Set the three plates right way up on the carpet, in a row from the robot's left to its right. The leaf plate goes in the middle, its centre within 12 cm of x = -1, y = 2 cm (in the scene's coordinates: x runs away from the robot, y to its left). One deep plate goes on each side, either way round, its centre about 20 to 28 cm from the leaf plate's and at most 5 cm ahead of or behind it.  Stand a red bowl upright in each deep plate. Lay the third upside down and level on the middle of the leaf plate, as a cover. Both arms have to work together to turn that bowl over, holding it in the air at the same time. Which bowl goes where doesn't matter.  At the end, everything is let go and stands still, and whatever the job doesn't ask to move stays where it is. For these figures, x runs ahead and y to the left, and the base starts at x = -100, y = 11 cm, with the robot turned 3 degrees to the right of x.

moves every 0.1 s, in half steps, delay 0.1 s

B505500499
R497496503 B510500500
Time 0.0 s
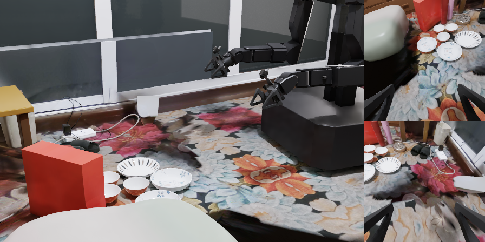C520 R533632781417553482472487595099e643609822 L574634650423554465469518593099e688608681

R497496503 B515500500
R497496503 B519500500
R497496503 B520500500
B521500500
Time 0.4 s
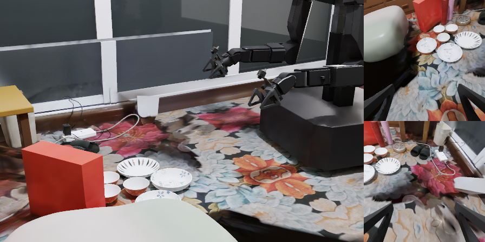C520 R530632780417553482472487595099e640609822 L571634650423554465469518593099e685608680

B520500500
B520500500
B520500500
B520500500
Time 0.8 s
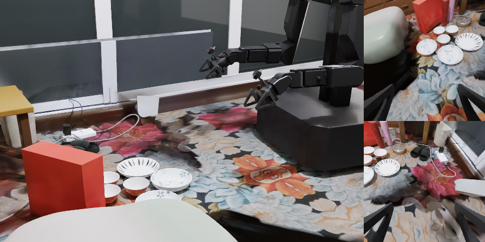C520 R525632779417553482472487595099e636609820 L567634648423554465469518593099e680608679

B521500499
B521500499
B521500500
B521500500
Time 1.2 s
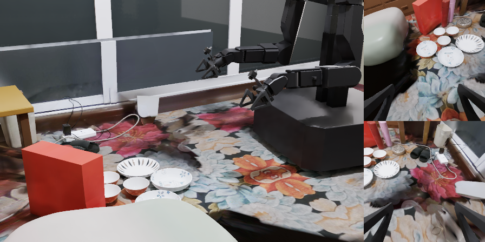C520 R520632777417553482472487595099e631609819 L562634647423554465469518593099e676608677

B520500500
B520500500
B520499500
B520499500
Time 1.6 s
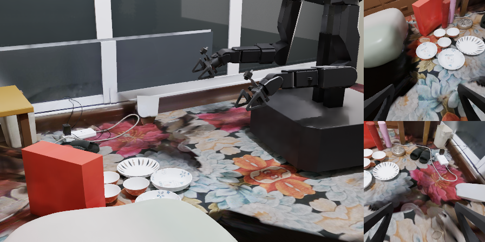C520 R516632776417553482472487595099e626609817 L557634645423554465469518594099e671608676

B521500500
B521499500
B521499500
B521499500
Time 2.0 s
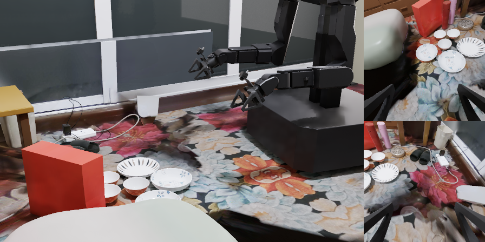C520 R511632774417553482472487595099e622609816 L553634644423554465469518594099e666608674

B520499500
B520499500
B520499500
B520499500
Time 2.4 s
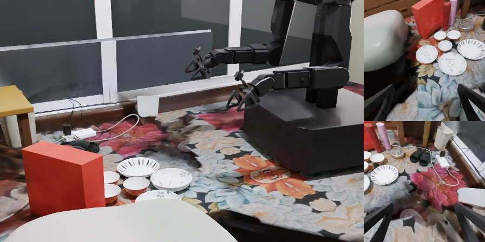C520 R506632773417553482472487595099e617609814 L548634642423554465469518593099e661608673

B521499500
B521499500
B521499500
B521499500
